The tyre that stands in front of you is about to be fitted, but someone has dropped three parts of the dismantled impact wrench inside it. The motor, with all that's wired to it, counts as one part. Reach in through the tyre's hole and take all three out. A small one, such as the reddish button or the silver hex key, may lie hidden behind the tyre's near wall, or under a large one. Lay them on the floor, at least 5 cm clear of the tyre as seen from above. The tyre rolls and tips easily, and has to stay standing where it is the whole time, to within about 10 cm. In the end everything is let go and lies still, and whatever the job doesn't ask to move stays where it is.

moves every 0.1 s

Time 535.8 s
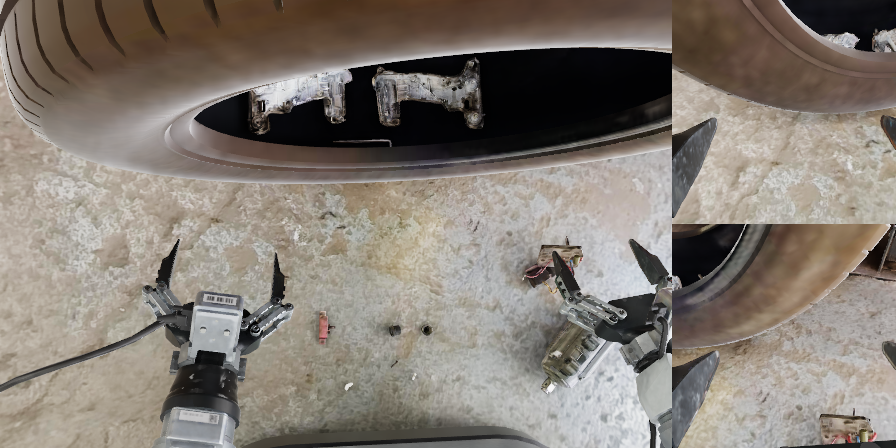C581 R604660254488558580599501514102e631584110 L497659254511557581599501486102e474584109

L513497507500505505462
L526494514500510510462
L525492514500508507471
L524495517501508506489
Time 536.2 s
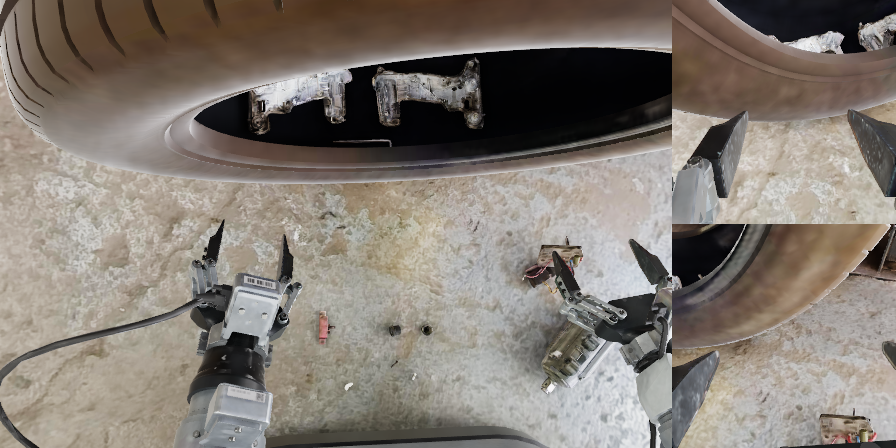C581 R604660254488558580599501514102e631584110 L505658258513560579596511476065e471588114

L526498522501511508500e481520530
L522498519501509506500e483517527
L519501521500509507500
L520506525499512508500
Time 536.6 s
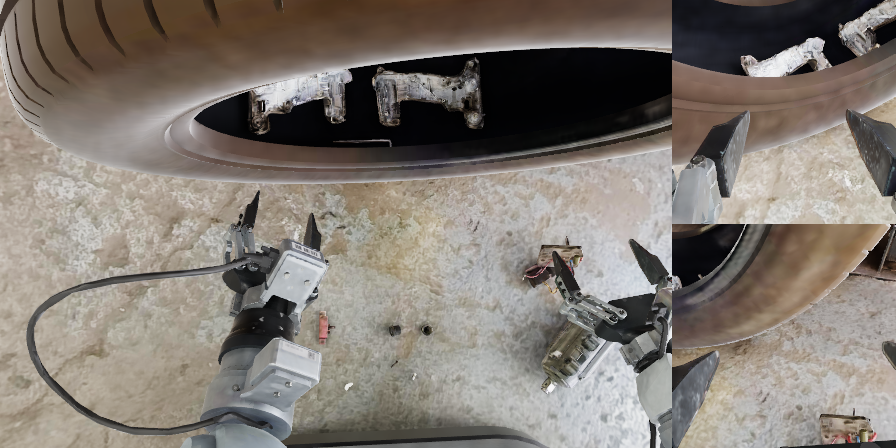C581 R604660254488558580599501514102e631584110 L513659266518562577590521462064e465595125

L516502524501509506500
L512504525499509507500
L515507528496513510500
L510502531497512510500
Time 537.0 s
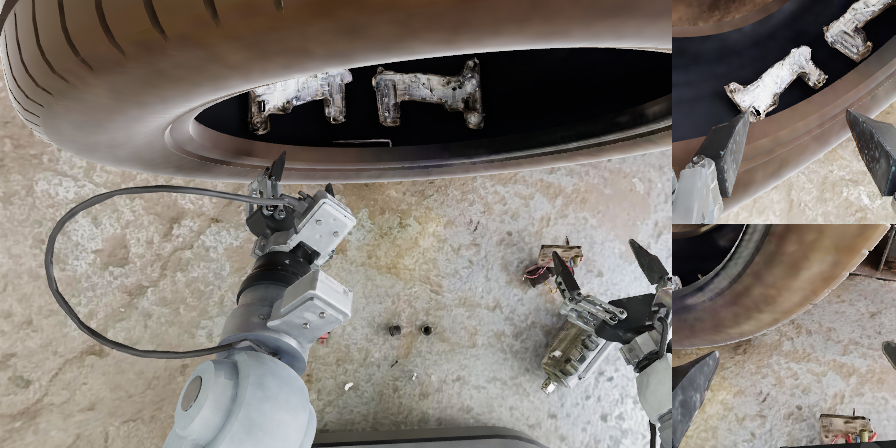C581 R604660254488558580599501514102e631584110 L519661276522567571580529448064e461603141

L507501525497510508500
L505503519496508507500
L503502518496507508500e557528504
L503502518494506508500e573531507
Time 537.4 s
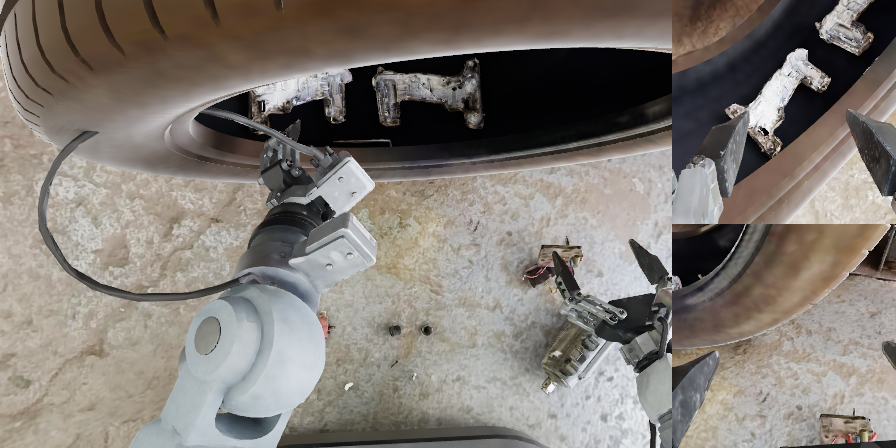C581 R604660254488558580599501514102e631584110 L522663283522574563568535435064e468610152

L500503521492506509500e556525525
L499502524492507510500
L500503523492508511500
L500506522492508512500
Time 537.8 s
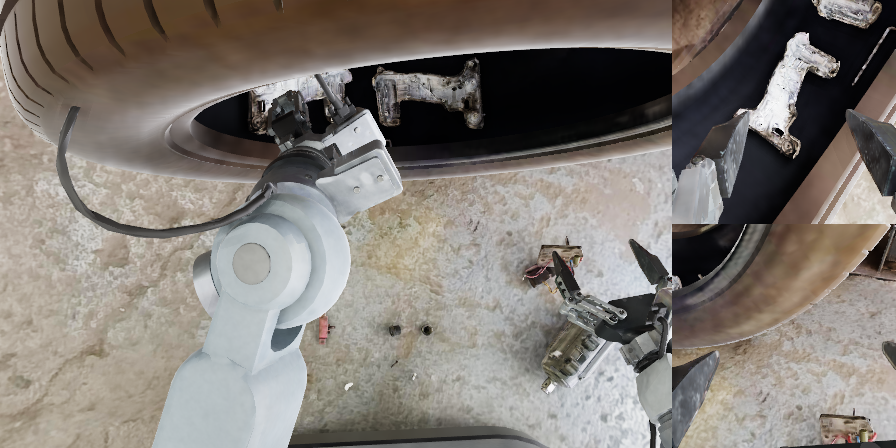C581 R604660254488558580599501514102e631584110 L521666290516584551554536424064e482617166

L502509520491508512500
L501515519491508512500e506501548
L501518519491508511500
L501513512494505507500
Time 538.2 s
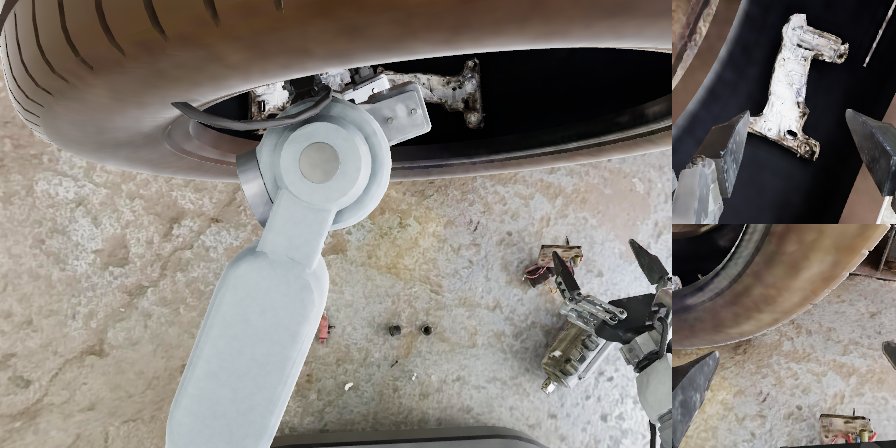C581 R604660254488558580599501514102e631584110 L522671297507592539540533415064e484618183

L499512509497503505500
L497515506497503505500e511500510
L498514506497503505500e513501509
L501511505498501502500
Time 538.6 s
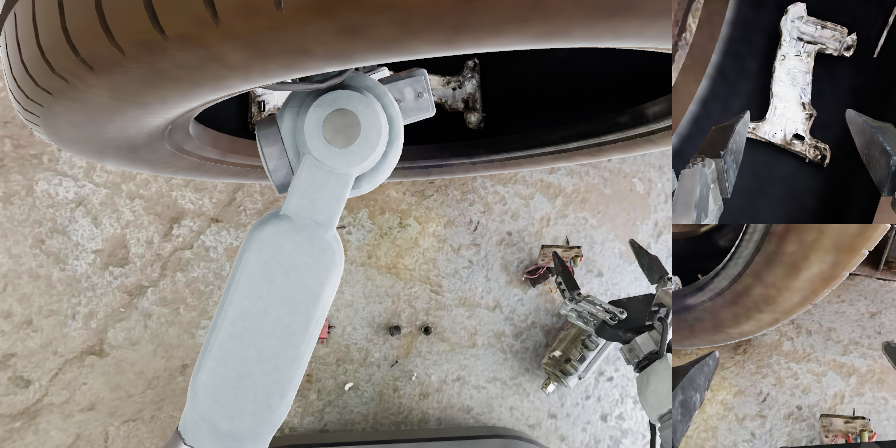C581 R604660254488558580599501514102e631584110 L521677299502594535534532412064e487617189

L499509504498501502500
L499507503498501502500
L500506504499501502500
L501507504499502502500
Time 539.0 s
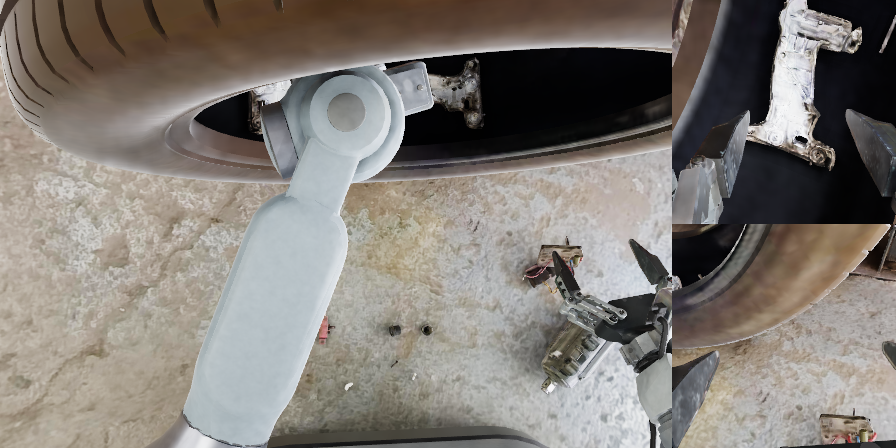C581 R604660254488558580599501514102e631584110 L520680300500594533532531411064e488617191

L500507504499502502500
L500504503
L500501502
hold
